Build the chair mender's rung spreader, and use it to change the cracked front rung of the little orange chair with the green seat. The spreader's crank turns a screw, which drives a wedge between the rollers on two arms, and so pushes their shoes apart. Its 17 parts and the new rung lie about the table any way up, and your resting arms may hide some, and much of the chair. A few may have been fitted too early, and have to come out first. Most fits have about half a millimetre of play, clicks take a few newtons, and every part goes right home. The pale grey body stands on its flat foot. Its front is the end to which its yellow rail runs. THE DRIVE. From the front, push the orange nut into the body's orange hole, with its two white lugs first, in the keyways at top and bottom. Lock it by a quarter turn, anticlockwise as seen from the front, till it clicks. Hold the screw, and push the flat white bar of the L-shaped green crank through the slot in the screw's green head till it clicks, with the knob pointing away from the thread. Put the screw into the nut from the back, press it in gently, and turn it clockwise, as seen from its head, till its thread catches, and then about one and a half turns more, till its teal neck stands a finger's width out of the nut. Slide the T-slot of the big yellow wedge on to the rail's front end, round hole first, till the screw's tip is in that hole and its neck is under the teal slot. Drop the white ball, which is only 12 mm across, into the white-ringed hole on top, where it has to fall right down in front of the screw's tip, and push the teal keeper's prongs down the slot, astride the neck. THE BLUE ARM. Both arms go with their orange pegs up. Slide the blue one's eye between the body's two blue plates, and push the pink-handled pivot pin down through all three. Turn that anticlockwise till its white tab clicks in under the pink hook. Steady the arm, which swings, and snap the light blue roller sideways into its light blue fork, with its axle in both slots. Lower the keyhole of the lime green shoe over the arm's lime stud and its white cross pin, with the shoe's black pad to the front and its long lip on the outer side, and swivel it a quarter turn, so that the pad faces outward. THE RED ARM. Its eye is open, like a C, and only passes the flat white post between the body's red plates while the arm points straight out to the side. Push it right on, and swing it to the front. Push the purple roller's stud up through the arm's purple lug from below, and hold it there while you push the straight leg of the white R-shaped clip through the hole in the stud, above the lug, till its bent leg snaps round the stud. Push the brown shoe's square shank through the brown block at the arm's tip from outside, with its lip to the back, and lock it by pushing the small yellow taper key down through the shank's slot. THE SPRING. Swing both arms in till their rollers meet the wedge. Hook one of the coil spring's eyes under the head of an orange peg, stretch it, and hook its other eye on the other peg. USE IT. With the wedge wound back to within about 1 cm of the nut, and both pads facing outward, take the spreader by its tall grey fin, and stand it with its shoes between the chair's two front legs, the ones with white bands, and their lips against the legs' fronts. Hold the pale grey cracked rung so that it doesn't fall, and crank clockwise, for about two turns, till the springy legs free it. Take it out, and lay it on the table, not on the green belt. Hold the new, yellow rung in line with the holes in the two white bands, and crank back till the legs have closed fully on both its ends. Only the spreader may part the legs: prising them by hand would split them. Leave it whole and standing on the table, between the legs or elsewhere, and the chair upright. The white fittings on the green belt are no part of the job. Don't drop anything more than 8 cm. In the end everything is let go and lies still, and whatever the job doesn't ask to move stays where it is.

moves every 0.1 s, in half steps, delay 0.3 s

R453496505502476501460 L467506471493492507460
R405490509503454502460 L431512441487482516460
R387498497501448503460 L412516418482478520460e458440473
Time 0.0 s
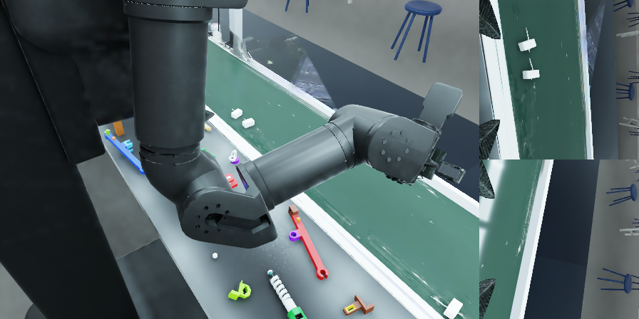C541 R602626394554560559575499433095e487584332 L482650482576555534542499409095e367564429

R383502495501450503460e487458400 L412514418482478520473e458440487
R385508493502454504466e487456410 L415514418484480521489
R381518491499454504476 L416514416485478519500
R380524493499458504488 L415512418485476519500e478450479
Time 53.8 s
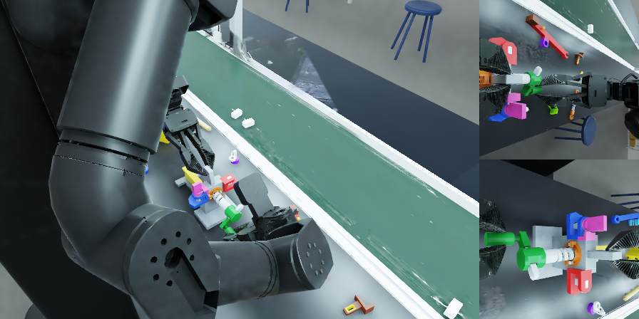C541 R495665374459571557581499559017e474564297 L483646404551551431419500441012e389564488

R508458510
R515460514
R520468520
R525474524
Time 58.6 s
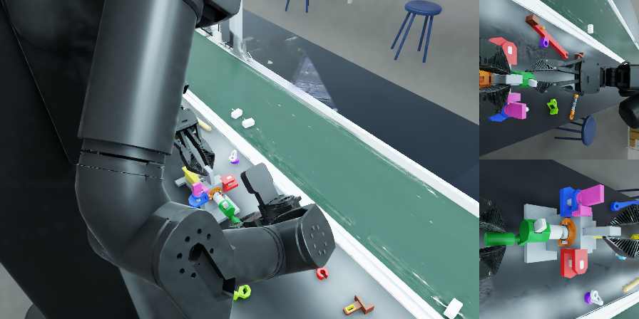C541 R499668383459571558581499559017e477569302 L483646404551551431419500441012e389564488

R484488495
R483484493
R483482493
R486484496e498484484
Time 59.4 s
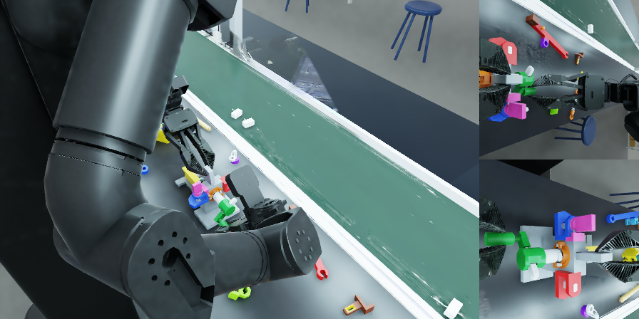C541 R492665379459571558581499559017e473564298 L483646404551551431419500441012e389564488

R500500500
hold
hold
hold
hold
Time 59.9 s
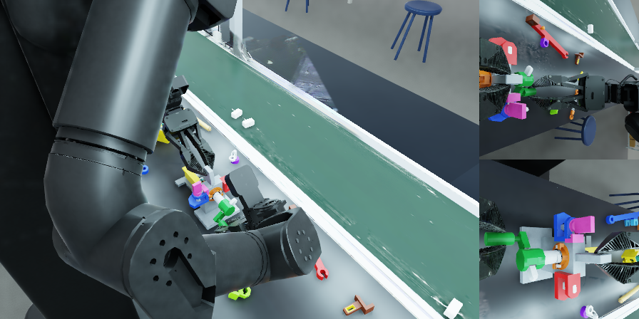C541 R492665379459571558581499559017e473564297 L483646404551551431419500441012e389564488

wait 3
R500500500498500499516 L500500500500500500521
R500500500498500499516 L500500500501500498521
R510482485500500500513 L485486519500500500519
R521466468500500500506 L466472537502500501508
R520448477496502499495 L456480560510500514521
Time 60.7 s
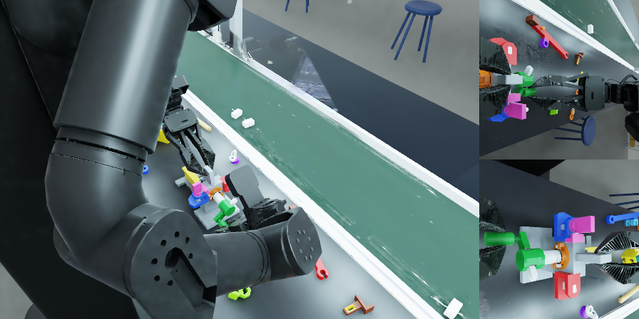C541 R492665379459571558581499559022e473563297 L483646405552551431420501441019e388564488

R509440497493504500494 L454490566515500524519
R490436534494506501495 L456500578525502535515
R477440557492510502500 L453510589534502544506
R468444575494508501500 L461506592535502545500
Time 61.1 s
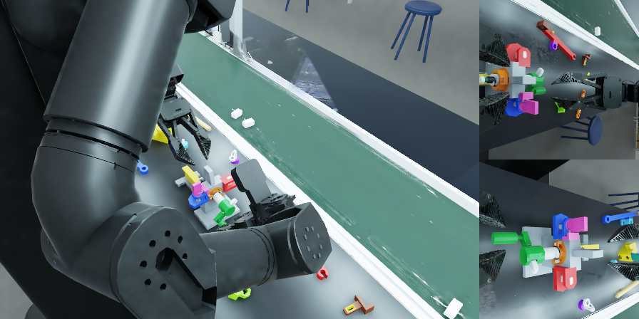C541 R495657376459571557581500558029e472560294 L476643413548557434420498440040e386556494

R465446582 L463504593534500544500
R465452582507494500500 L472500597533496541500
R466454585514486497500 L478496596530494539500
R481476550509490497500 L487490597527488532500
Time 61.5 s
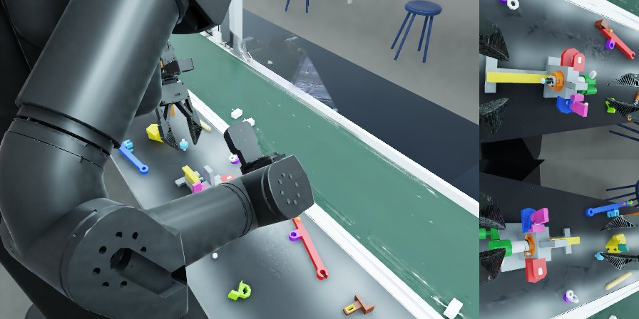C541 R490646387461574555584504554026e465558295 L465647432524583450422485439050e388549500

R497490519 L490490603526484526500e530514505
L486490601522480517500e502496504
L479494601521476509500
L451510590520470499500
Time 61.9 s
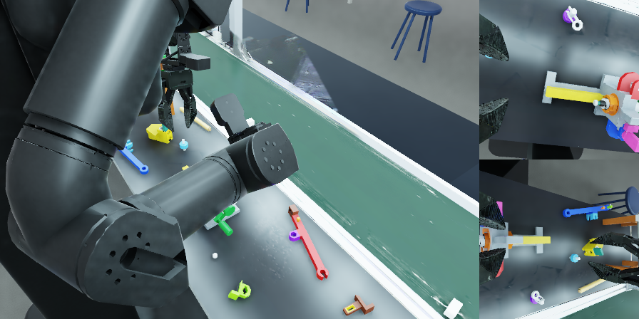C541 R485639399458570557581500559026e464562298 L458647452501595470432478430050e394552502

L431522576519466489500
L409534541512470486500
L427528519507480490500
L420534512507480490500
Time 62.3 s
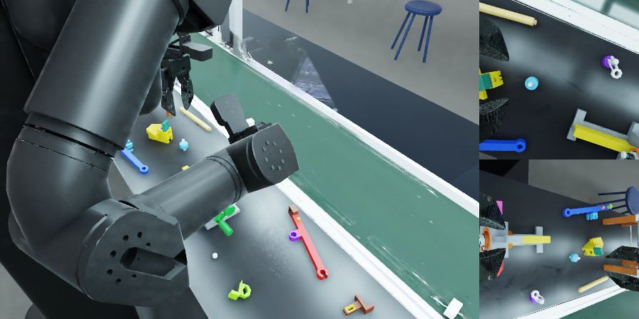C541 R485639400458570558581499559026e464562298 L456646470502599483444487418050e391549502

L438528510504484491500
L448518499500494500500
L475508498
L491502496
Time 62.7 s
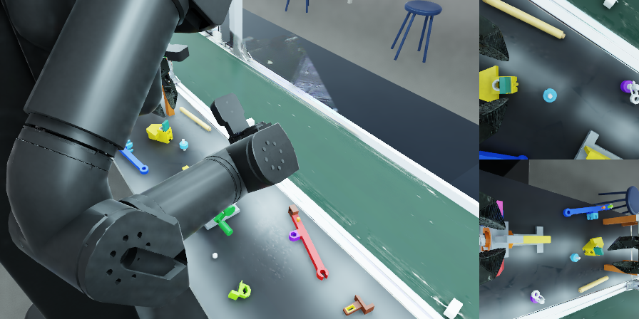C541 R485639399459571557581499559026e464562298 L446651477518598492459500409050e377534501

hold
hold
hold
hold
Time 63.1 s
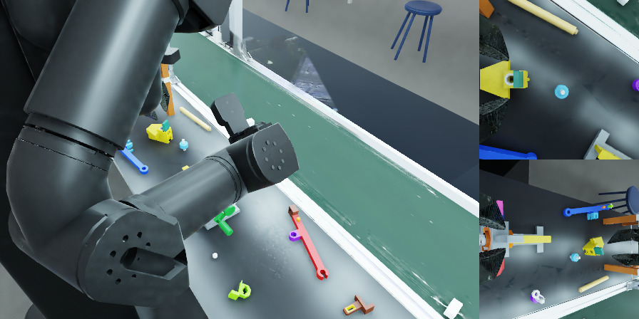C541 R485639399459571557581499559026e464562298 L440653477518598493461500408050e377529502

hold
L504524501
L507542500501498503500
L509534494
L517526497
L510528499
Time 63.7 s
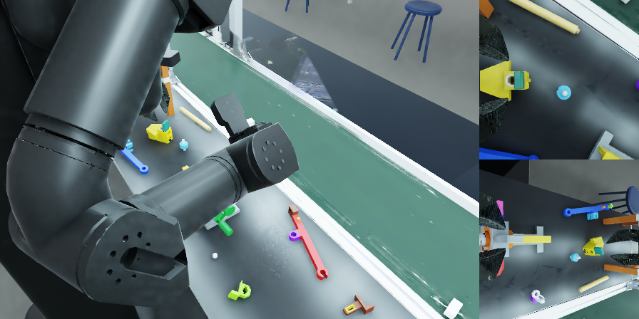C541 R485639399459571557581499559026e464562298 L439656477517598493461500408050e376532501

L505528496
L504520498
L504516498
L505516496
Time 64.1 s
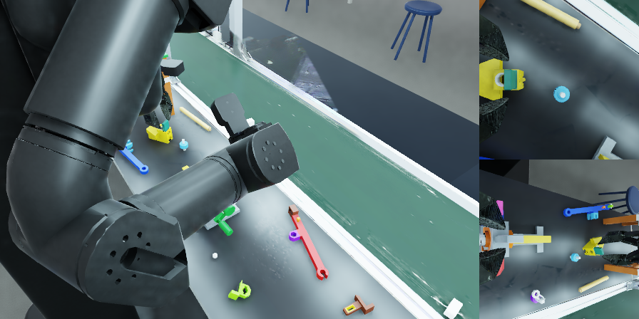C541 R485639399459571557581499559026e464562298 L441662477517598493462500408050e374540496

L505516496
L505514496
L504514498
L504512498
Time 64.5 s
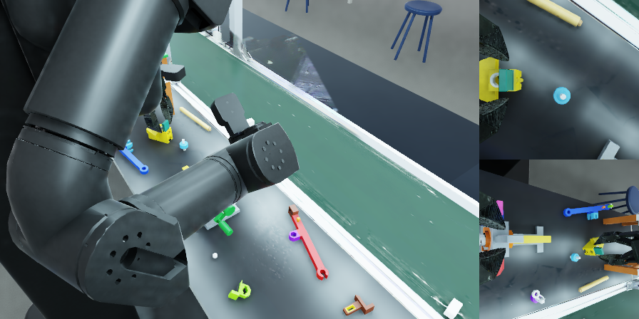C541 R485639399459571557581499559026e464562298 L441666477517598493462500407050e374544494

L504506498
L504502498
L501502498500500500460
L499502497500500500460
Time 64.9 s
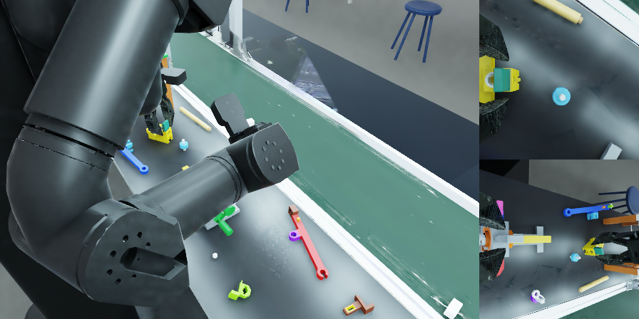C541 R485639399459571557581499559026e464562298 L442668476517598493462500407050e375546493

L501500498500500500460
L501500498500500500471
L500500500500500500471
L500500500500502500471
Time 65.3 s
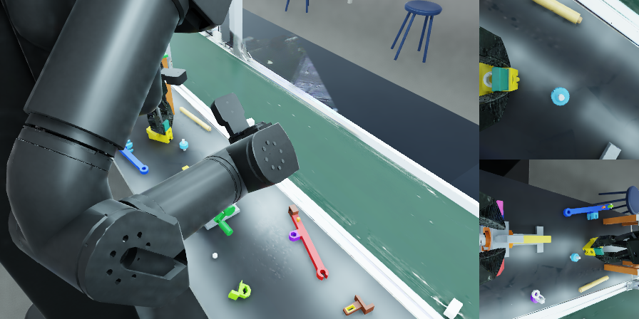C541 R485639399459571557581499559026e464562298 L442668476517598493462500407030e375546493

hold
hold
hold
hold
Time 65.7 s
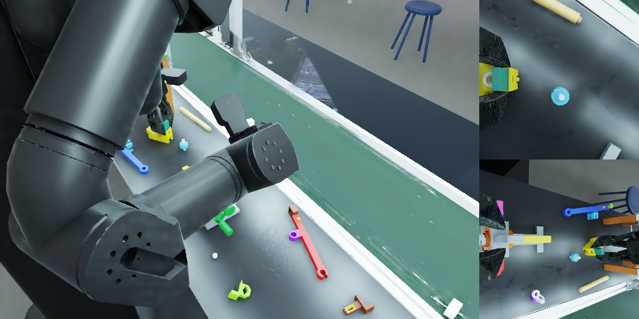C541 R485639399459571557581499559026e464562299 L442668476517598493462500408030e375546493

R491516513 L503478495
R482532527 L505456492
R476534532 L509442489
R477530531 L509442489
R488518518 L505464492
R493506507 L506470494
